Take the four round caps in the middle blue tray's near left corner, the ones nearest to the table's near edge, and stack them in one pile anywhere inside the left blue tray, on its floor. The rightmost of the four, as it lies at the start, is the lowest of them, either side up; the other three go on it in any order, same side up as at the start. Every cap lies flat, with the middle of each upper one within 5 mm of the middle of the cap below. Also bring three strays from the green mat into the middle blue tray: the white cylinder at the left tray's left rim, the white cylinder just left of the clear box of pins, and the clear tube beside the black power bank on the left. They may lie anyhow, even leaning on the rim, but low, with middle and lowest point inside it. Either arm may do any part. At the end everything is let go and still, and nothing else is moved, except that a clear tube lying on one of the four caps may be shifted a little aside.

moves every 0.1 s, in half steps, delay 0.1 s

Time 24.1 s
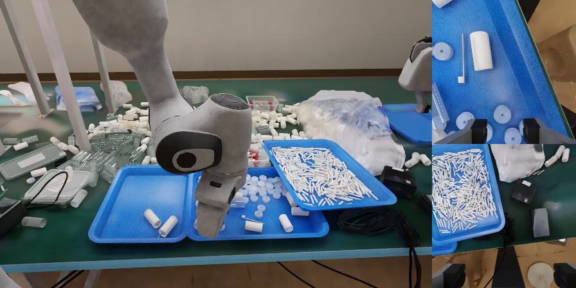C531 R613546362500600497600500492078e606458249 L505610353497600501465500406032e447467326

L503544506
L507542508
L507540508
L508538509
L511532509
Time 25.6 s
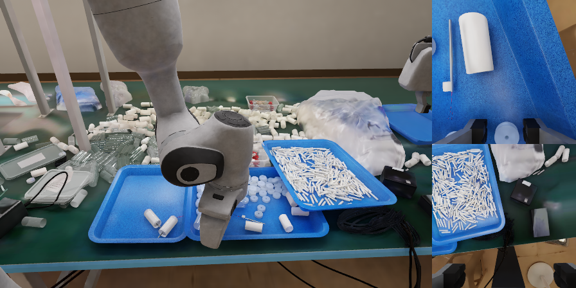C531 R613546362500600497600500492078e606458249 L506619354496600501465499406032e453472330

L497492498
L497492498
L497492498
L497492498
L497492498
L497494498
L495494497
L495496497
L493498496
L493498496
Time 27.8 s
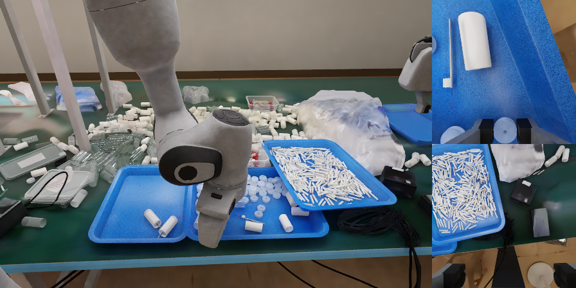C531 R613546362500600497600500492078e606458249 L505618353496600501465500406020e452472329

L502500501500500500495
L502500501500500500495
L502500501500500500508
hold
hold
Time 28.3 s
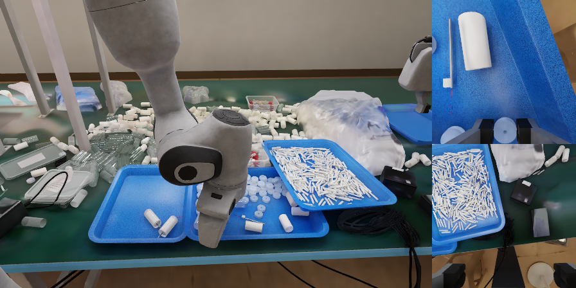C531 R613546362500600497600500492078e606458249 L505618353496600501465500406020e452471329

hold
L502482501
L502464501
L489442507500490500500
L475424511500480500500
L448432521499464502500
L427446522497454501500
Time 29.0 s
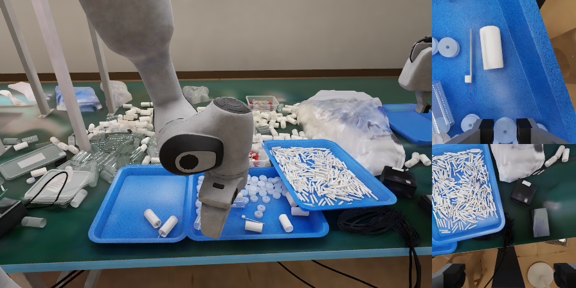C531 R613546362500600497600500492078e606458249 L506612355496600503468501405020e448469328

L412470525496448500500
L407490525496446500500
L407502529496444500500
L410506531497444498500
L415506534498444496500
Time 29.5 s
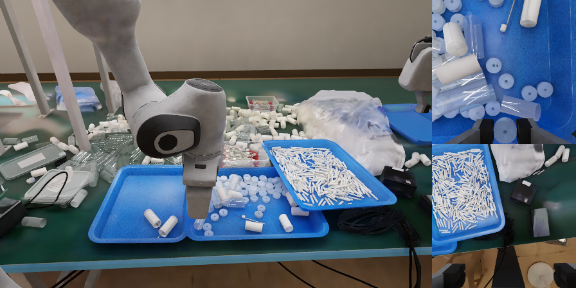C531 R613546362500600497600500492078e606458249 L491606363494600501500501400020e439463326

L417506535498442496500
L417506535499442497500
L417506535499442497500
L421510533500446496500
L430514529500450496500
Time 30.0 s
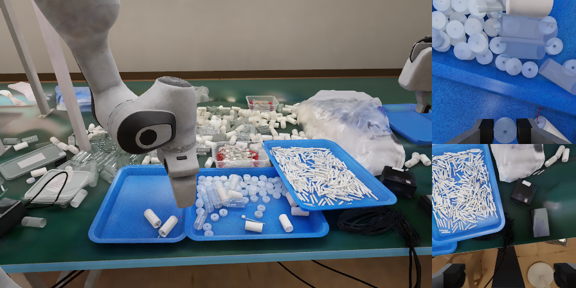C531 R613546362500600497600500492078e606458249 L477608370494600499531501405020e435462328

L444514521500458496500
L460522514499470497500
L473530507499480497500
L481534505499488497500
L484540504499490497500
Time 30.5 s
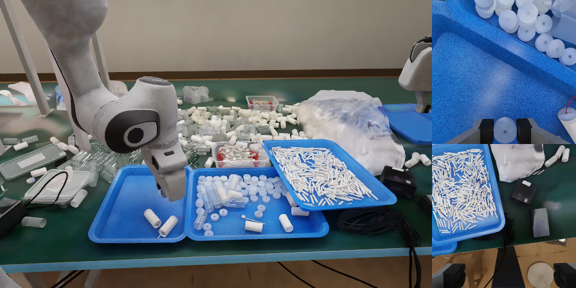C531 R613546362500600497600500492078e606458249 L467609375495600498552501415020e433462330

L485540505499492497500
L488540505499492497500
L491540504498494499500
L495540504
L497538505
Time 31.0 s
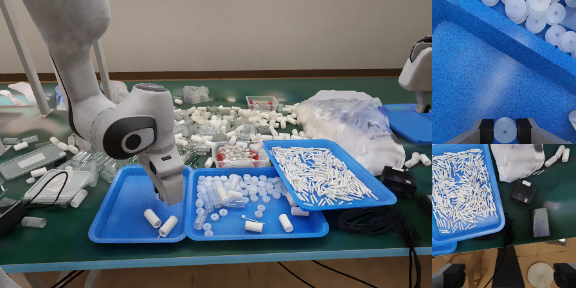C531 R613546362500600497600500492078e606458249 L465613375496600498554500416020e434464333

L499532506
L499528509
L501524510
L500520512
L500520512
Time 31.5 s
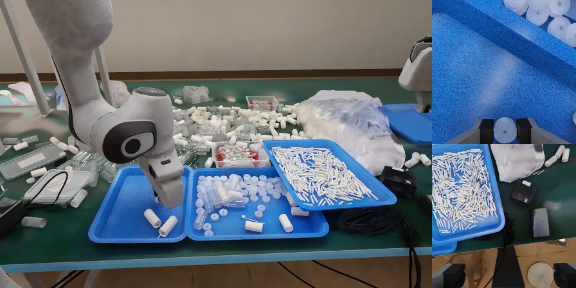C531 R613546362500600497600500492078e606458249 L465615374496600497554500416020e435465334

L500520512
L501520510
L500516507
L502510504
L502502501
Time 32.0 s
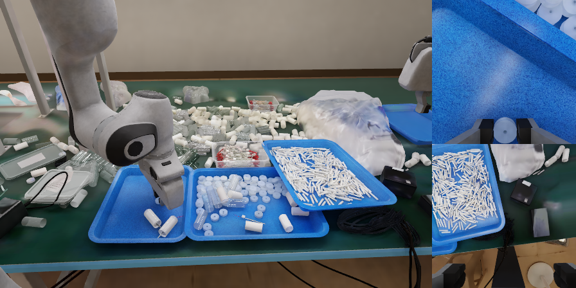C531 R613546362500600497600500492078e606458249 L465617376496600497556500417020e436467336

L504496498
L504496498
L504496498
L501496498
L498496499
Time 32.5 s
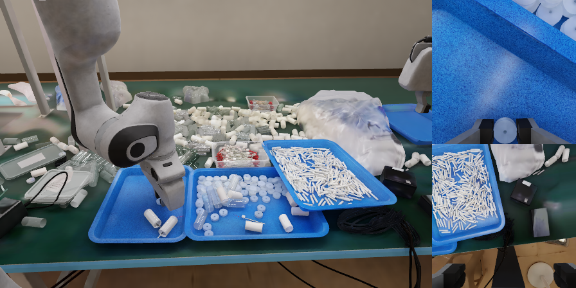C531 R613546362500600497600500492078e606458249 L465618376496600497555500417020e438468337

L496496500
L496496500
L498496499
L498496499
L499496497
L499496497500500500514
L499494497500500500512
L499490497500500500508
L499484497
L500468496
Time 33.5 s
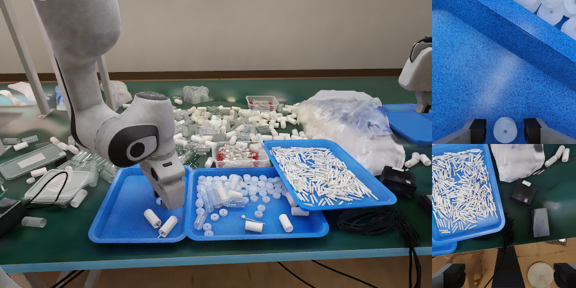C531 R613546362500600497600500492078e606458249 L465618376496600497555500417034e438468337

L503452495
L518446478500488500500
L533446459501476498500
L548458442503462499500
L555470430503454499500
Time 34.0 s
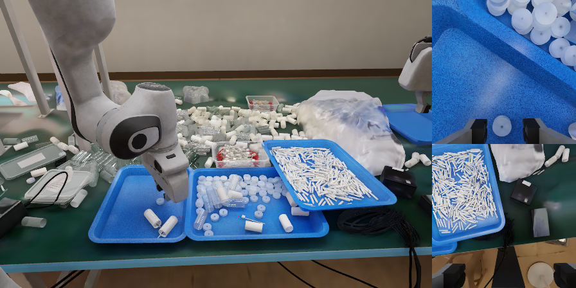C531 R613546362500600497600500492078e606458249 L467612377497600498558500419032e436465333

L556482428503448499500
L553490433503446499500
L549494440504446498500
L548494445504446498500
L550496446506446497500
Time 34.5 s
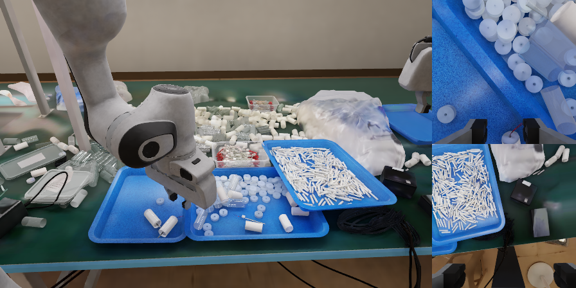C531 R613546362500600497600500492078e606458249 L479610365498600500580501440032e439463325

L550496446506446497500
L552498447506448497500
L547500451506452497500
L537502464504462498500
L532502472504466498500
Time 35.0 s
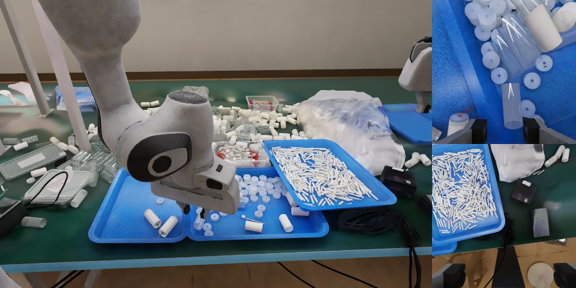C531 R613546362500600497600500492078e606458249 L490609354500600503595501470032e444463318

L527504481503470499500
L524504486503474499500
L523506488503478499500
L522506490503480499500
L522508490503482499500
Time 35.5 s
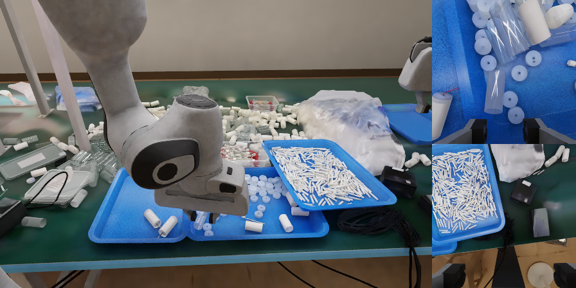C531 R613546362500600497600500492078e606458249 L494608350501600504599500485032e446463314

L522508490503482499500
L522510490502482501500
L518512492502486501500
L514512496502490501500
L509514501502492501500
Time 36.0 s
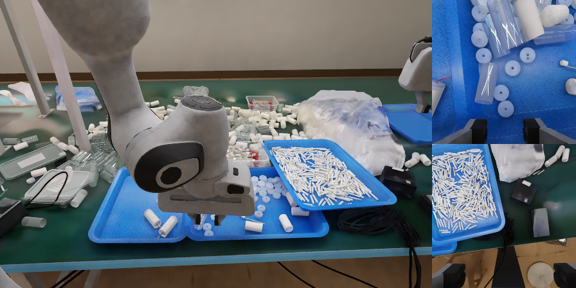C531 R613546362500600497600500492078e606458249 L497607348501600505600499492032e447463312

L507514504501494503500
L507514504501494503500
L507514504
L506514501
L504510500
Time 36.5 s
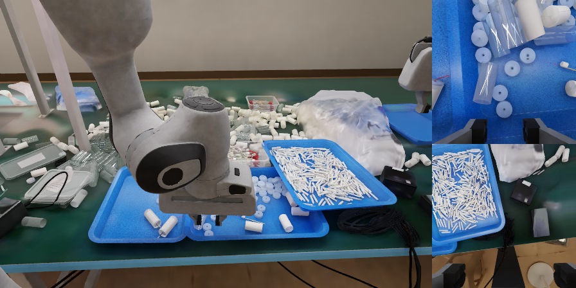C531 R613546362500600497600500492078e606458249 L498608348501600505600499495032e448463312

L503506502
hold
hold
L498496499
L497496498
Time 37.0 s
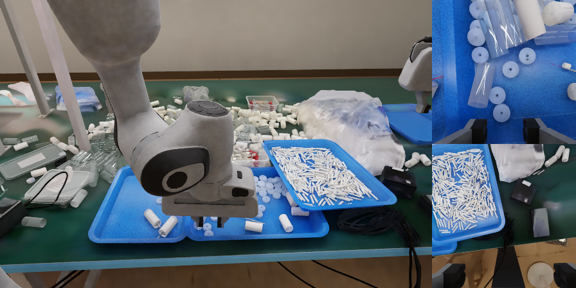C531 R613546362500600497600500492078e606458249 L499610348500600505600500496032e450464312

L497496498
L497496498
L497496498
L497496498
L497496498
L498506499
L498516499496502500500
L497526501
L497532501
L498536503
L503536506
L508536507
L509534508
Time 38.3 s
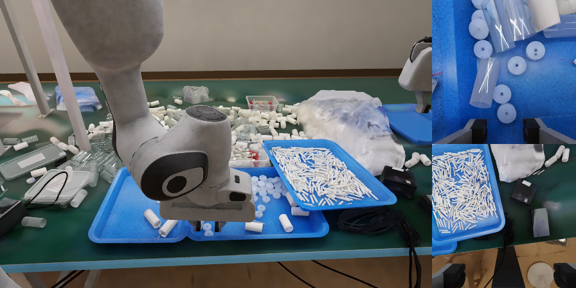C531 R613546362500600497600500492078e606458249 L497613347499600503600501496032e451466314

L509528508
L509526508
L509526508
L509522508
L509520508
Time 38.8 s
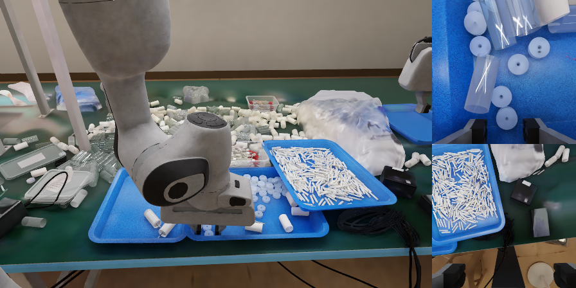C531 R613546362500600497600500492078e606458249 L497616347499600503600501496032e454467315

L508518507
L508516507
L508514507
L508514507
L506514506
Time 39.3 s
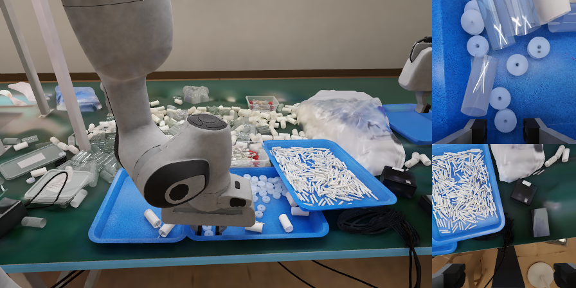C531 R613546362500600497600500492078e606458249 L498616348499600503600501496032e455468316

L504510505
L503506502
hold
L503496499
L501494498
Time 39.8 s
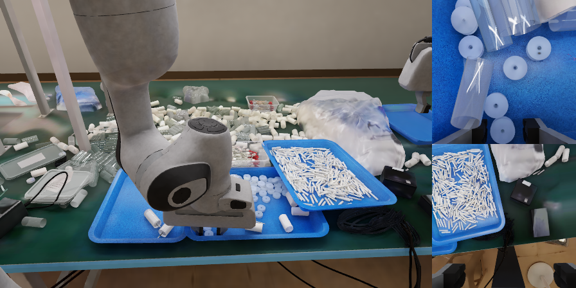C531 R613546362500600497600500492078e606458249 L498618348500600503600500495032e456470318

L498494499
L498496499
L498496499
L498496499
L498496499
L498496499
L498496499500500500495
L498496499500500500495
L498496499500500500495
L498496499500500500495
